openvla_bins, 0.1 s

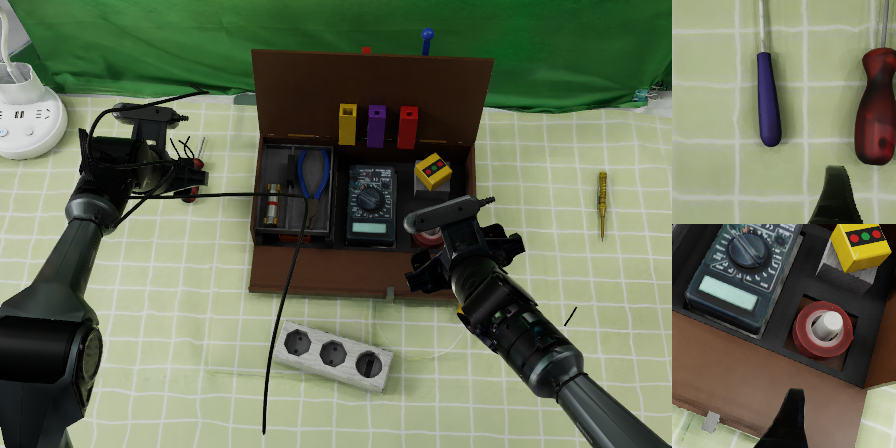R 150 29 941, -5 -24 97, 94 -35 -4, 66. L -244 -66 1062, 5 4 100, 99 9 -5, 46. Camera 1027, 0 -42 -91

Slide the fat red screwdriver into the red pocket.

128 130 125 133 126 120 172 130 121 134 126 128 128 114
